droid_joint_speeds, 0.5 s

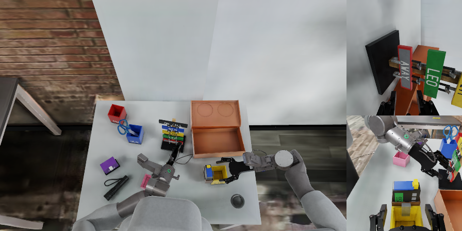R joints 39 81 -66 -94 54 -23 71, 301 -219 122, -9 90 -42, 100 10 0, 70. L joints -12 18 61 -112 -102 -44 41, 422 -42 65, 84 -32 -44, 44 -9 90, 37. Camera 15 -21 1214, 45 1 -89, 2 -100 0

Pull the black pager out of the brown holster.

[-0.05, -0.10, -0.02, 0.07, 0.10, -0.09, 0.01, 0.00, -0.10, 0.60, 0.28, -0.21, 0.25, 0.61, -0.43, 0.46]
